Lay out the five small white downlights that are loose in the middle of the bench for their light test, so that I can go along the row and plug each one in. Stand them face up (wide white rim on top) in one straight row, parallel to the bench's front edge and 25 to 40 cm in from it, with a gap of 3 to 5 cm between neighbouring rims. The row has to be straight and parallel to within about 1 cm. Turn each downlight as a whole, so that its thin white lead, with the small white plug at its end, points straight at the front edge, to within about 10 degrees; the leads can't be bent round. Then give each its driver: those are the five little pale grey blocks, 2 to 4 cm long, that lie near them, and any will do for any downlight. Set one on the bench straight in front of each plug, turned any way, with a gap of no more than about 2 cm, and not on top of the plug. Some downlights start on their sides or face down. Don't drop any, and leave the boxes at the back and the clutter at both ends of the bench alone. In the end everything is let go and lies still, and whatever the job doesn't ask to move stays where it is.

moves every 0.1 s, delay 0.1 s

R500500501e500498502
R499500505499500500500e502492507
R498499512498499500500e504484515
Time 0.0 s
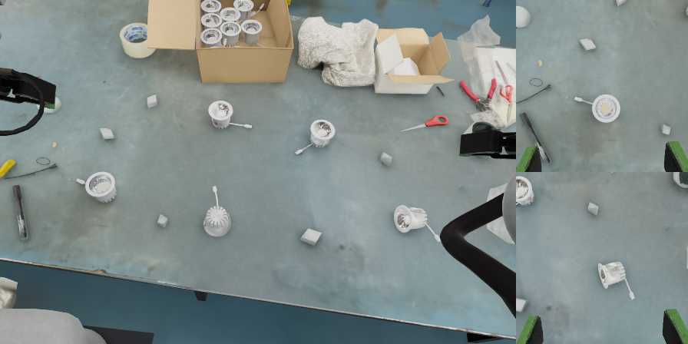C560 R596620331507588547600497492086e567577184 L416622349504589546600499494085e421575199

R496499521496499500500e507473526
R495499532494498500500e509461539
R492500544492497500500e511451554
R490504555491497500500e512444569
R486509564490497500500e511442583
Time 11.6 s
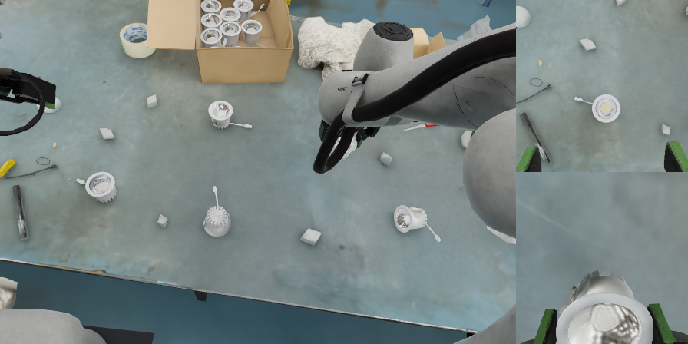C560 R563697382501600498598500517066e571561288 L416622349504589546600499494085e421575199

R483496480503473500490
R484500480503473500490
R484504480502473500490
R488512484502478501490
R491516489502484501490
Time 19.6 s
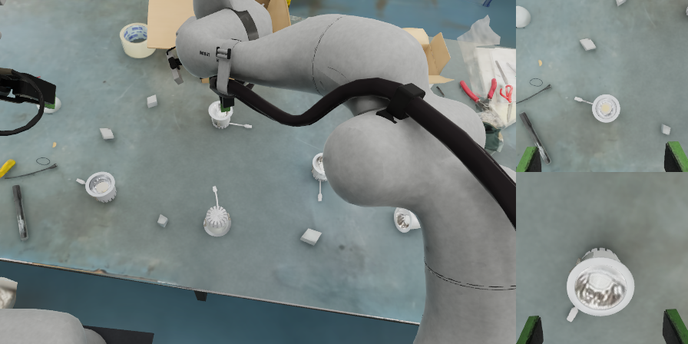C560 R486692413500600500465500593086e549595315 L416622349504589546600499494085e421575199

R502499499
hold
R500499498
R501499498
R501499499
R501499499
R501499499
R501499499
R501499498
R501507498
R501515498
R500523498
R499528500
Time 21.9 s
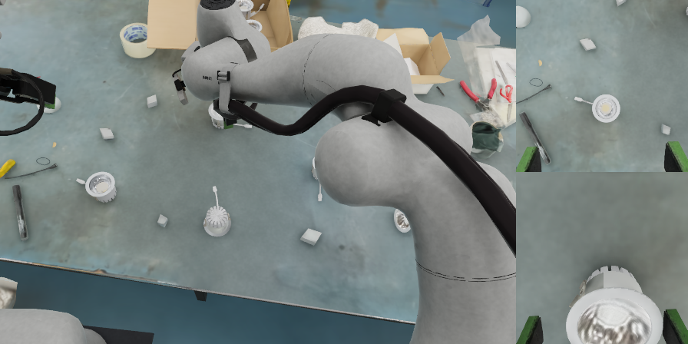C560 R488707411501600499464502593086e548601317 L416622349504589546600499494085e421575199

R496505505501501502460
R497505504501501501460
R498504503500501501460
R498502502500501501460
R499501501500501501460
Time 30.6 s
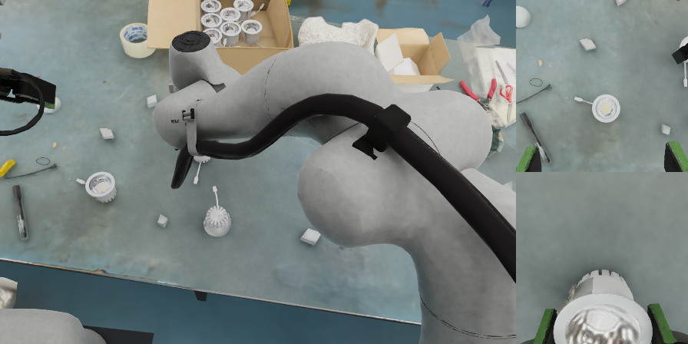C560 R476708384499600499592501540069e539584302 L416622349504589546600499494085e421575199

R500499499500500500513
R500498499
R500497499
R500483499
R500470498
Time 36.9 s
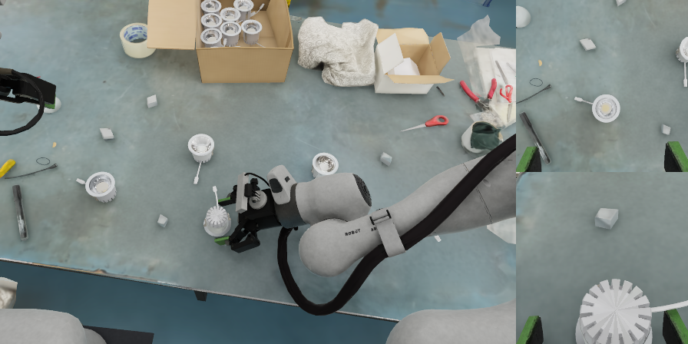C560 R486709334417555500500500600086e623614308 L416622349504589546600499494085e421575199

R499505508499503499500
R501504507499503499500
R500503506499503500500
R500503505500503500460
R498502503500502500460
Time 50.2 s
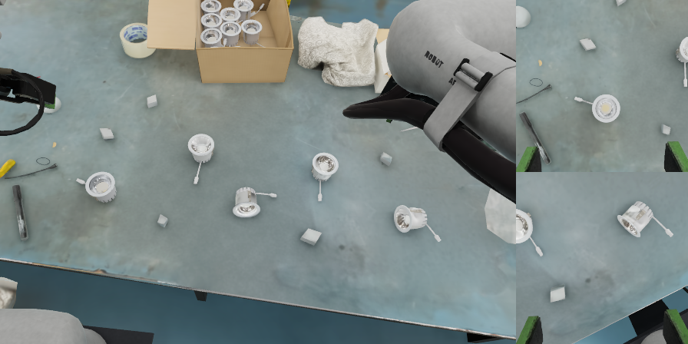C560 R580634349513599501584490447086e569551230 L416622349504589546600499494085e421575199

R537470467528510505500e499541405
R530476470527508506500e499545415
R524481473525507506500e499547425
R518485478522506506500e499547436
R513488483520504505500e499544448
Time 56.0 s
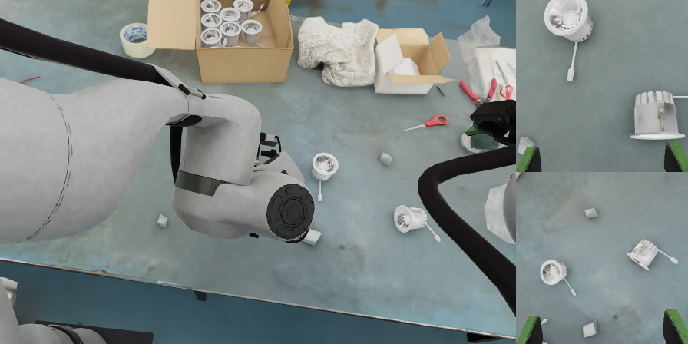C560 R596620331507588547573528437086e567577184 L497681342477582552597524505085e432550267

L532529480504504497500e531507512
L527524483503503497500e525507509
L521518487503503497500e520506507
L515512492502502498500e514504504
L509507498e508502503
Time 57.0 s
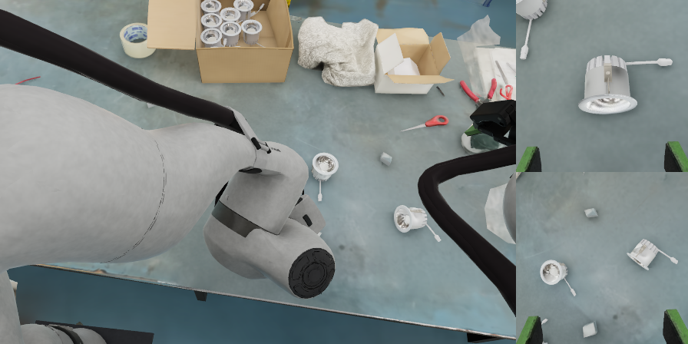C560 R596620331507588547573528437086e567577184 L508691333482580557598522501085e444553270

L502502500
hold
hold
hold
hold
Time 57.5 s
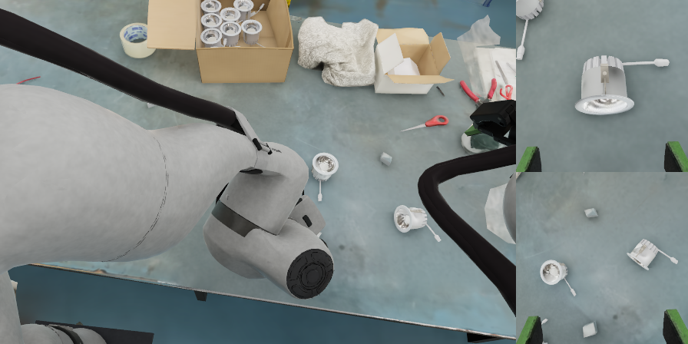C560 R596620331507588547573528437086e567577184 L508692333483580557598521501085e444553271

hold
L498508505
L497517509
L495525513
L495530515
L495532517499498500500
L495532518
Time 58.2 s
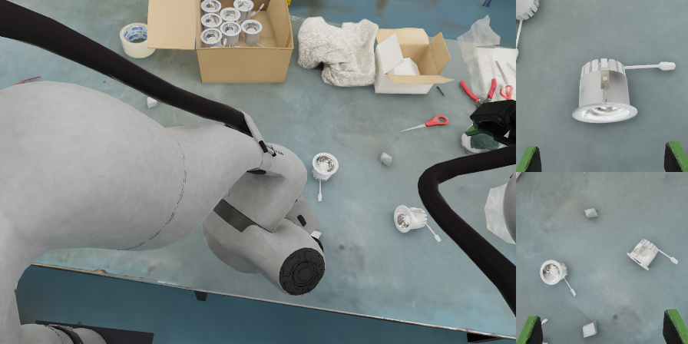C560 R596620331507588547573528437086e567577184 L507698336483580558598521500085e448555274

L495531519
L495530520
L495528520
L496527520
L497520514
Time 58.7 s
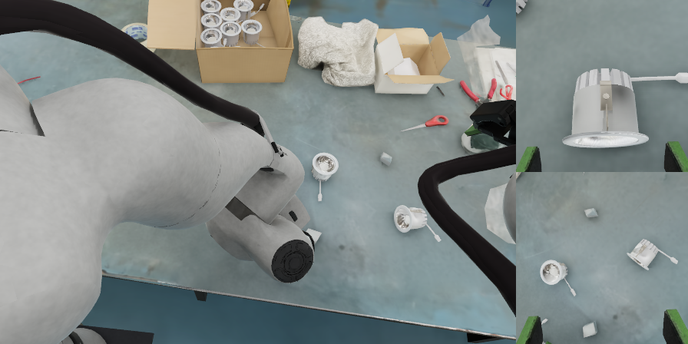C560 R596620331507588547573528437086e567577184 L505708343482580557598521501085e457560280

L499513509
L501506505
L502501503
L501499502
hold
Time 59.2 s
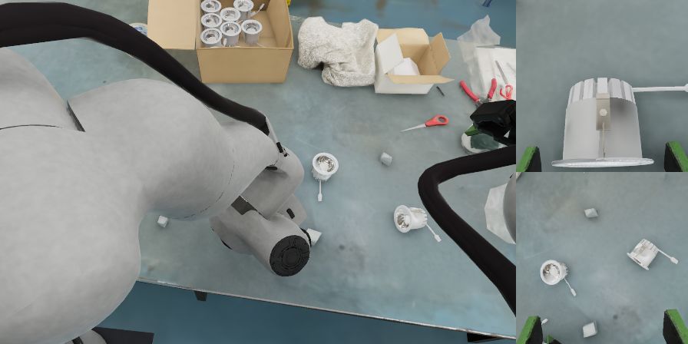C560 R596620331507588547572528437086e567577184 L505713346482580557598521501085e460563283

L499499501500500499460
L499500500500500500460
L500500499500500500460
L500500498500500500460
L500500498500500500460
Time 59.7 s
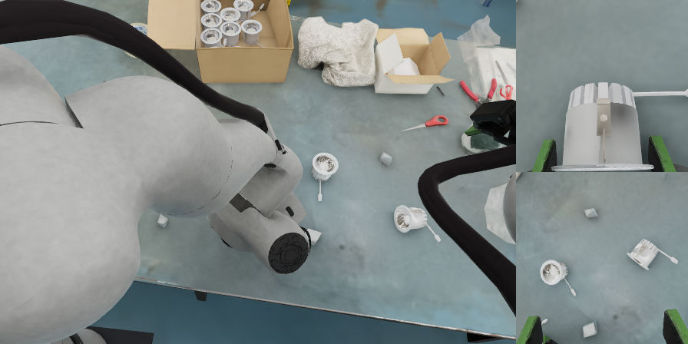C560 R596620331507588547572528437086e567577184 L505713346482580557598520502066e460563284

L500500498500500500460
L500500498500500500460
hold
L500487498
L499475499
L498463500
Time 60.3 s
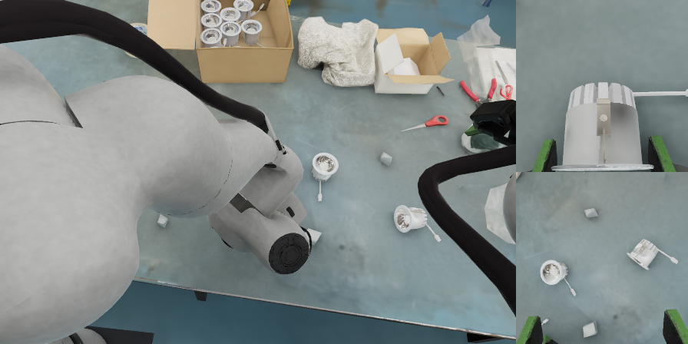C560 R596620331507588547572528437086e567577184 L505712346483580557598520501066e459562283

L495454500
L492449499
L489448498499499503490
L488461496499499503490
L487474495499500503490
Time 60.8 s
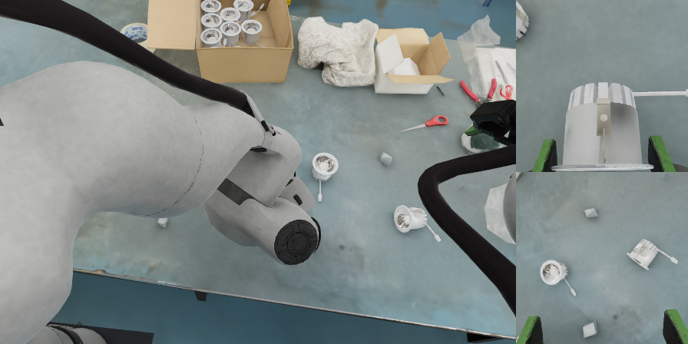C560 R596620331507588547572528437086e567577184 L508699347485581557598517501066e452557279

L487487495499500504490
L488494495499499504490
L489496496499499504490
L491496497499499504490
L493495498499499503490
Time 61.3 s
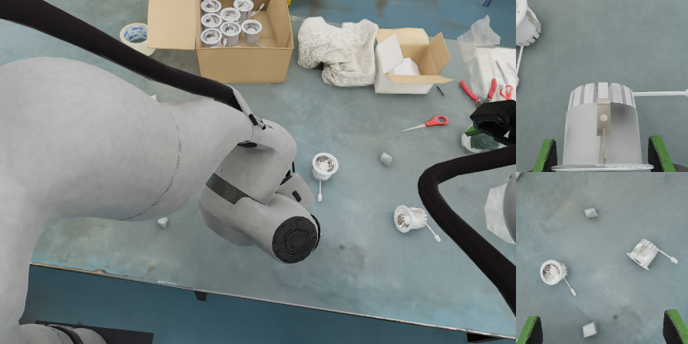C560 R596620331507588547572528437086e567577184 L506696346484580557598518501066e447555276

L496495499
L498496499
L499497499
hold
hold
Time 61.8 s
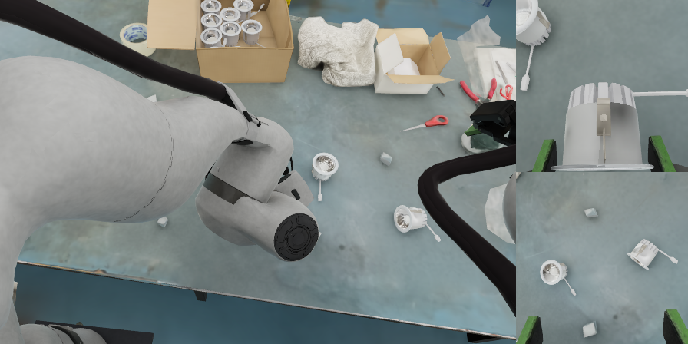C560 R596620331507588547572528437086e567577184 L504694346482580557598520502066e446554276

hold
L502501500
L502501500
L502501500
L502501500
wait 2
L500501502
L500501502
L500501507495505504490
L499501511491511508490
L498501517487515511490
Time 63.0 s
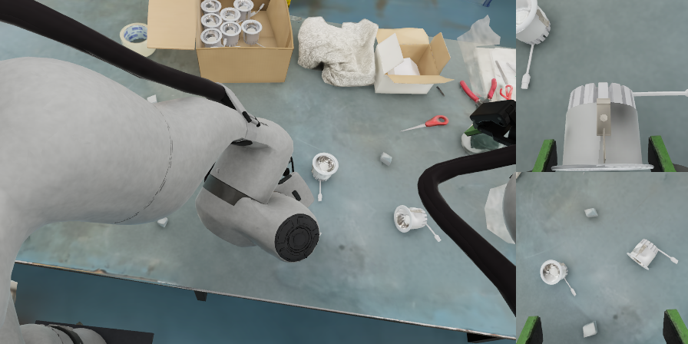C560 R596620331507588547572528437086e567577184 L504694345482581556597523499066e446554275

L498502521485517511490
L498503523484518511490
L500505523483519511490
L501506523483519511490
L502507523484519511490
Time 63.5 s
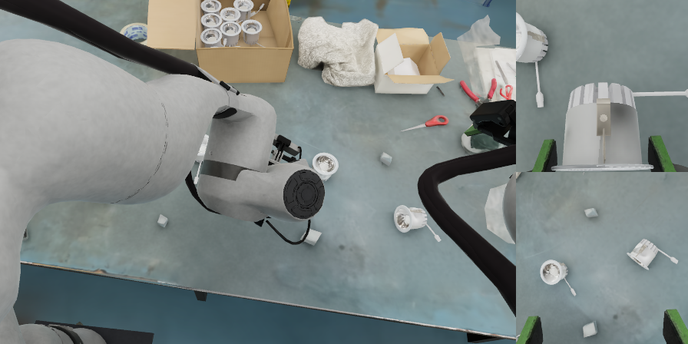C560 R596620331507588547572528437086e567577184 L502693351477586545589537475066e446555277

L502506523484519511490
L501506523484519512490
L500505523484519513490
L500504523484519513490
L500504524485519513490
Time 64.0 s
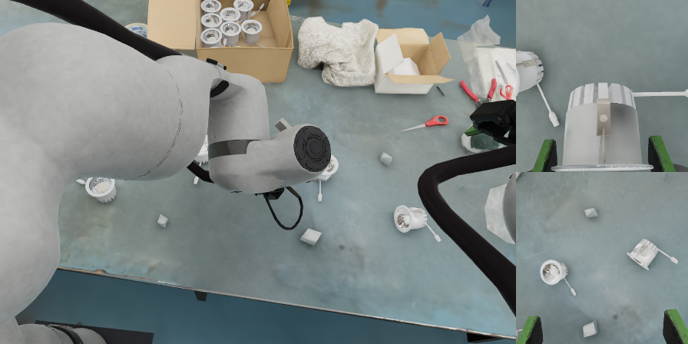C560 R596620331507588547572528437086e567577184 L502693356472590533574542448065e449557282

L500505524484519513490
L500505524484518513490
L500505525484518513490
L500505525484518513490
L500505526484518513490
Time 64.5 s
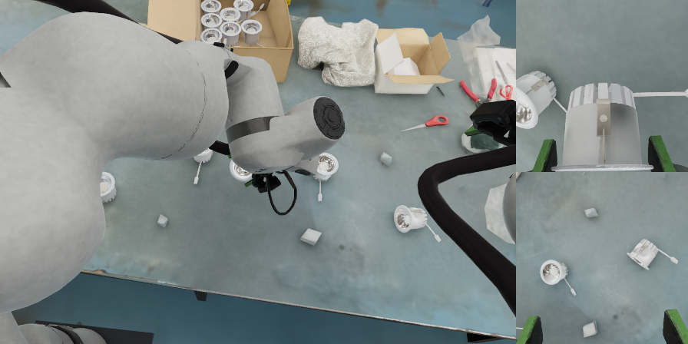C560 R596620331507588547572528437086e567577184 L501693362462589523551542425065e453561287

L499505526484518513490
L499506526484518513490
L499506526483518513490
L499506526483518513490
L499506527483518513490
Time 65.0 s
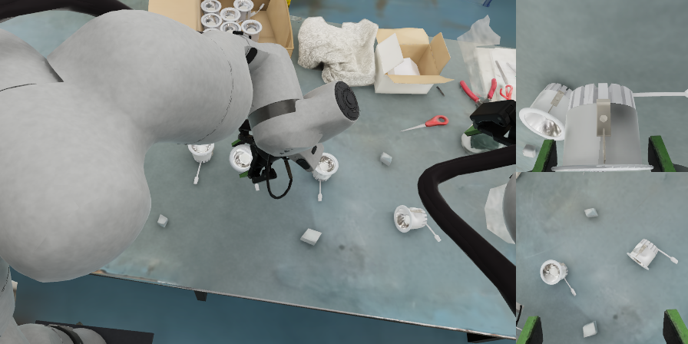C560 R596620331507588547572528437086e567577184 L500693368450585517525533409065e459566293

L498506527484517513490
L498506528484517513490
L497505529484518513490
L496509530484518513490
L495512532485519514490
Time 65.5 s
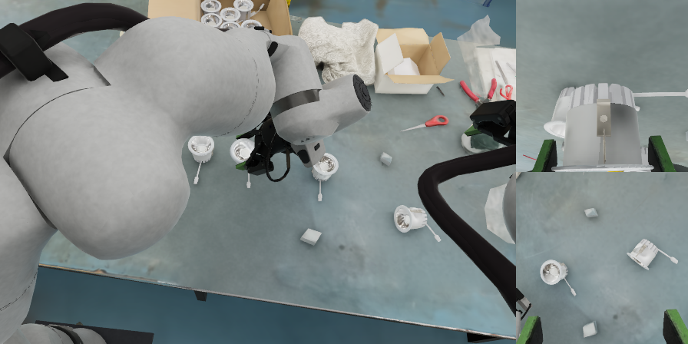C560 R596620331507588547572528437086e567577184 L499693373440579512500515401065e465574299

L495520529489515512490
L496525526492511509490
L496526522495508506490
L495521520497506505490
L495516518499504503490
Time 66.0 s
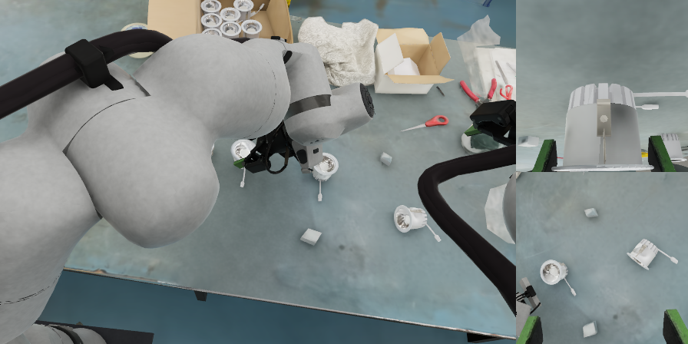C560 R596620331507588547572528437086e567577184 L499700377433574511484501401065e470582304

L495512517500503502490
L495511516501503502490
L495510516501503502490
L495512515501503501490
L496513515
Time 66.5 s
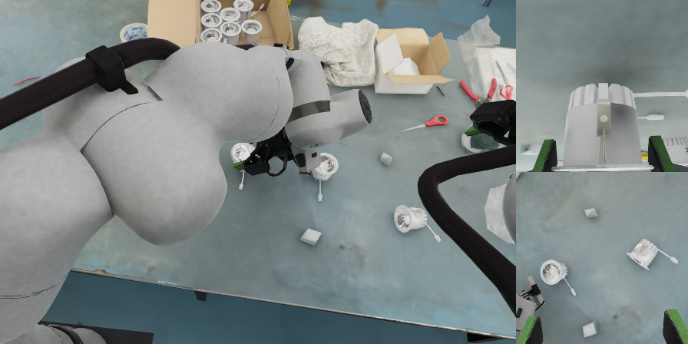C560 R596620331507588547572528437086e567577184 L499704377432573511483499401065e472585306

L496512515
L496509516
L497507516
L497506516
L497505516
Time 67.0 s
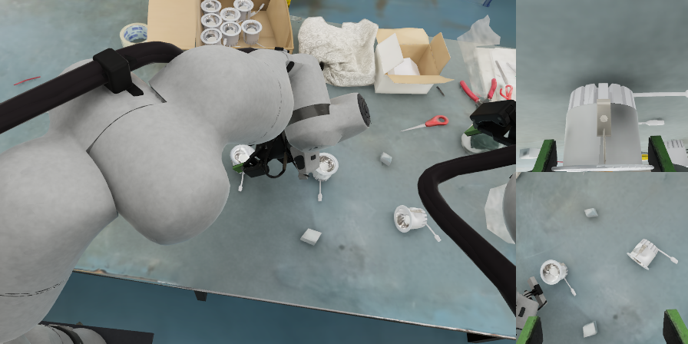C560 R596620331507588547572528437086e567577184 L499706377432572511483498401065e472587306

L497505516
L497506513
L498505509
L500504505
L502501501
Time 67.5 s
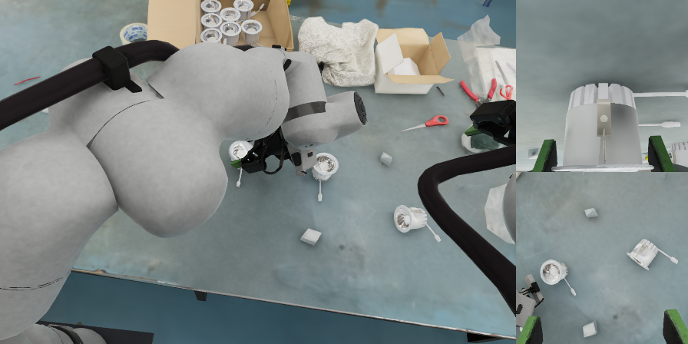C560 R596620331507588547572528437086e567577184 L498707381432572513481499402065e472588308

L502501500
hold
hold
hold
L501501500500500500520
L501500500500500500520
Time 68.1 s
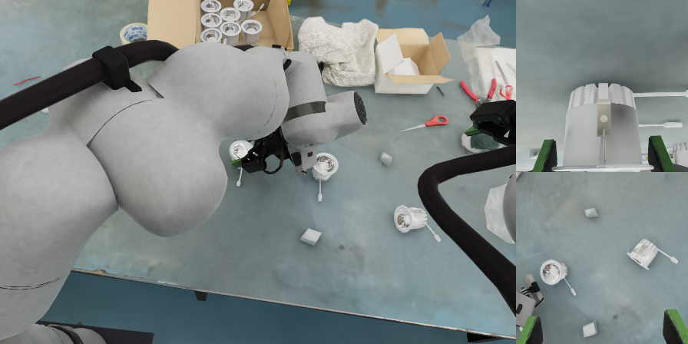C560 R596620331507588547572528437086e567577184 L498707381432572513481500402066e471588308

L501500500500500500520
L500500499500499500514
L499497499500499501505
L499496499
L499482499
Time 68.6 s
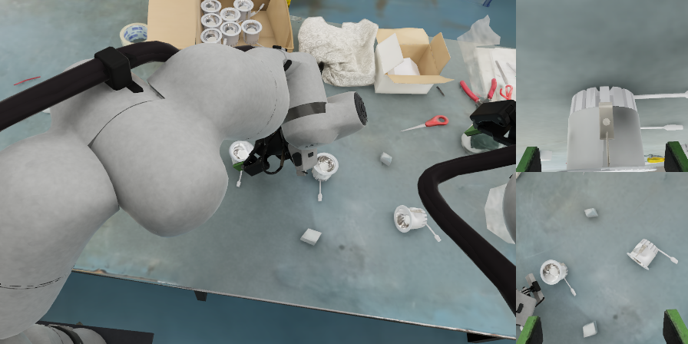C560 R596620331507588547572528437086e567577184 L499707381432572513480500402085e471588308

L498469499
L489456494500499499500
L479445489499498497500
L465452481497497494500
L452463474496496491500
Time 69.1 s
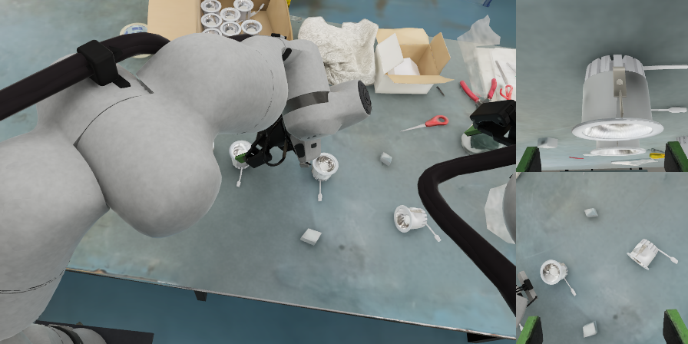C560 R596620331507588547572528437086e567577184 L499699384434574515481503402085e469583307

L446478467495495488500
L444490464495495486500
L445495461495495485500
L446496460496495485500
L448495460496495485500
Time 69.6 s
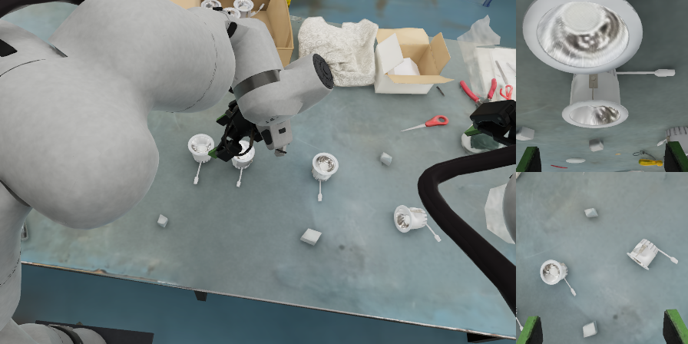C560 R596620331507588547572528437086e567577184 L482693380443582510486502401085e455569301

L449494461497495485500
L449493462497495484500
L449493463498494484500
L449493464498494484500
L450493464498494484500
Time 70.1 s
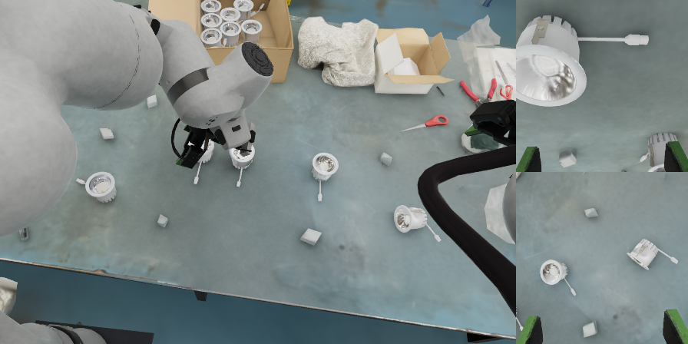C560 R596620331507588547572528437086e567577184 L464693373456590505491501400085e442559293

L451494465499495484500
L453494465499495484500
L454495465500495484500
L455495466500494484500
L455495466500494484500
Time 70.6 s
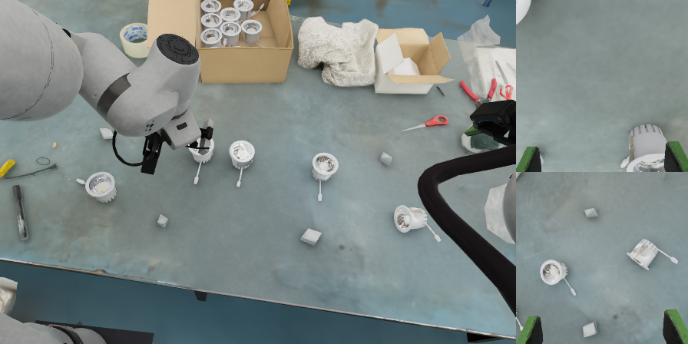C560 R596620331507588547572528437086e567577184 L446693367472596501497500400085e431553284

L456495467500494484500
L459495469501495485500
L465495472501496486500
L473496474501496488500
L485496479501497491500
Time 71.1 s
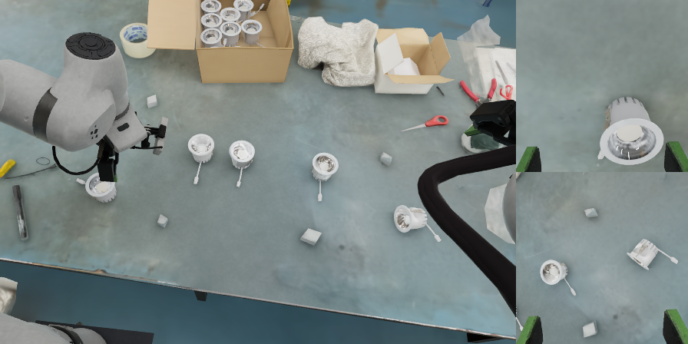C560 R596620331507588547572528437086e567577184 L429693361487599499502499400085e423551275

L490497482501497492500
L492498484501497493500
L491498485501497493500
L491499486501497493500
L492498486501497493500
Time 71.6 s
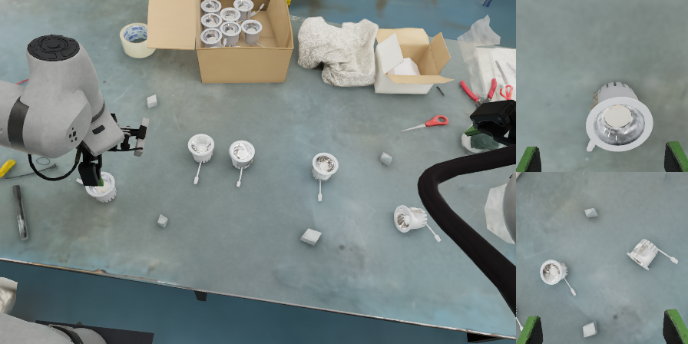C560 R596620331507588547572528437086e567577184 L423692358492600499504499400085e420550271

L493498486501498493500
L494498486501498494500
L494498487501497494500
L497499488501497494500
L499499489501498495500
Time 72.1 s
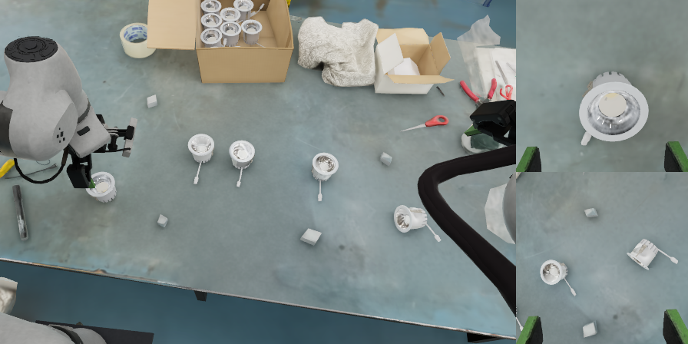C560 R596620331507588547572528437086e567577184 L419692357496600499505499400085e419550270

L501499490501498496500
L503499491501498496500
L503499491501498496500
L503499491501498496500
L502498492501499497500
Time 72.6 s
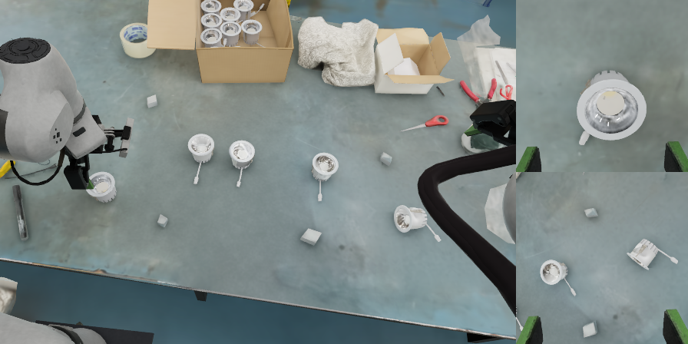C560 R596620331507588547572528437086e567577184 L419692356498600500506500400085e418550269

L502498494
L502498497
hold
hold
L500501502
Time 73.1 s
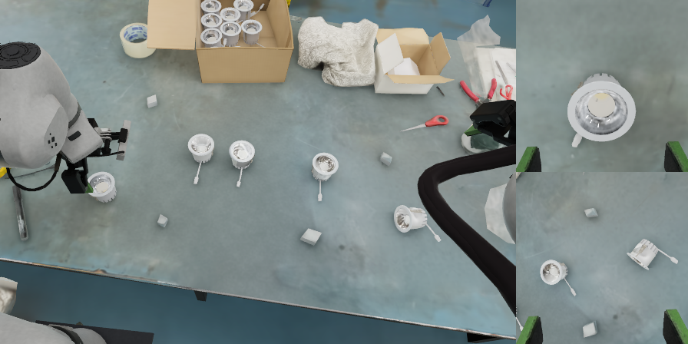C560 R596620331507588547572528437086e567577184 L419691354500600501506500400085e417549266

L500502502
L500502502
L500502501
L500502501
L500502501
L500502501
L500501502
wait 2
L500500502
hold
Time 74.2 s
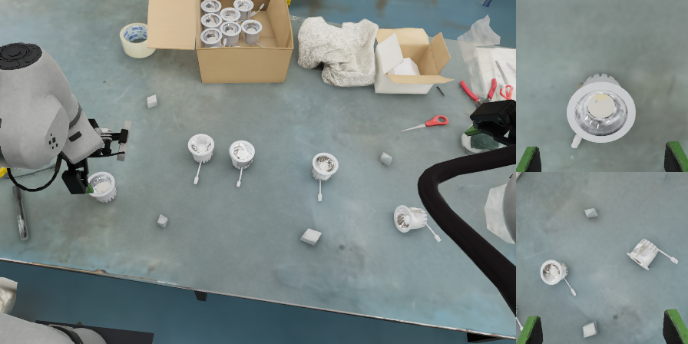C560 R596620331507588547572528437086e567577184 L419692354500600500506500400085e417549266

hold
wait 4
L500508499
L501516499
L501524499
L502529498
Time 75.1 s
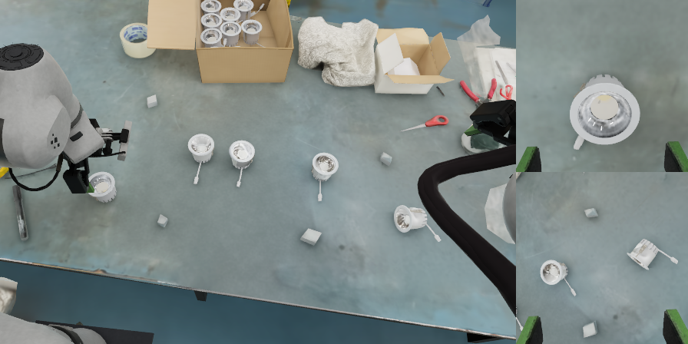C560 R596620331507588547572528437086e567577184 L419693355500600501506501400085e418550269

L502531497
L501532496
L501532496
L500532497
L500523497
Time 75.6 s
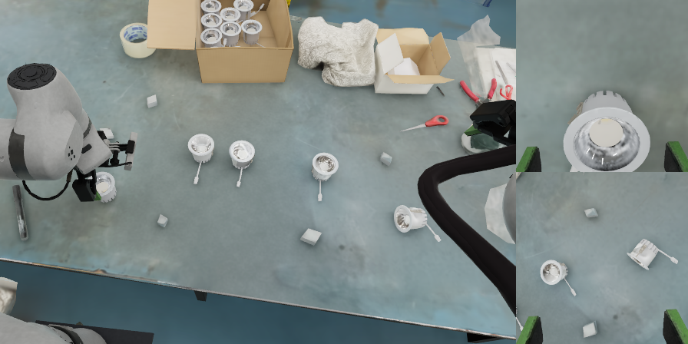C560 R596620331507588547572528437086e567577184 L420704355500600500507500400085e421552279

L500515497
L501507498
L502501500
L502499501
L502499500
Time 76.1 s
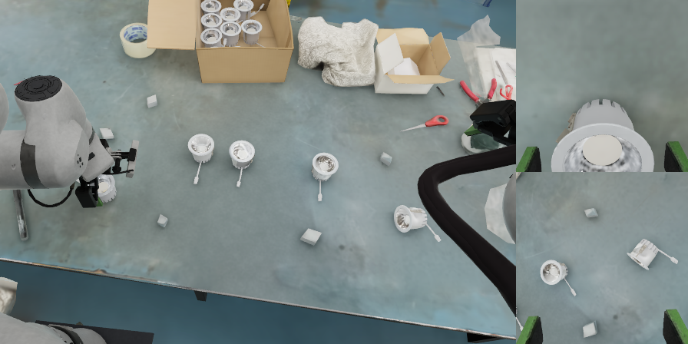C560 R596620331507588547572528437086e567577184 L419709354499600500507500400085e424553285

L502499500500500499460
L503500499500500499460
L502500499500500500460
L501500499500500500460
L500500499500500500460
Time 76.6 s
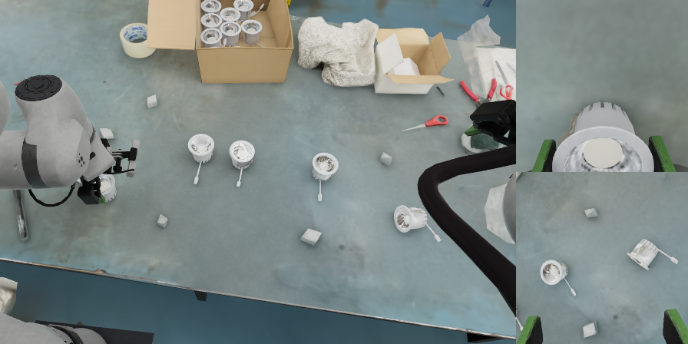C560 R596620331507588547572528437086e567577184 L420709354500600500506500400066e424553285

L499500499500500500460
L499500499500500500460
hold
L499487499
L499475499
L499462498
L499453496
